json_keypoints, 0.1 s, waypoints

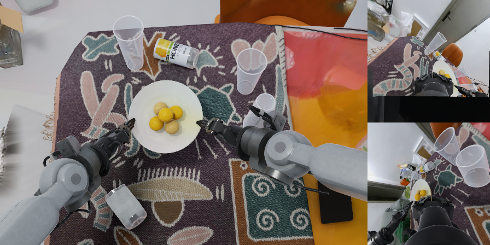R 569 -55 97, 56 52 -64, -18 -68 -71, 7. L 591 115 95, 71 -43 -55, 3 -77 64, 6. Camera 114 26 1143, 40 -4 -91, -9 -100 0
{"right": {"points": [501.6, -117.5, 173.3, 571.7, -45.5, 106.3, 566.7, -63.9, 86.9]}, "left": {"points": [505.9, 166.7, 161.0, 591.8, 105.2, 102.8, 591.0, 125.0, 86.4]}}

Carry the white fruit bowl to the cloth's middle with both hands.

{"right": {"points": [497.8, -129.0, 135.8, 566.9, -59.7, 65.5, 563.1, -73.8, 51.0]}, "left": {"points": [500.1, 155.4, 123.7, 585.3, 94.1, 64.6, 584.8, 110.5, 50.8]}}
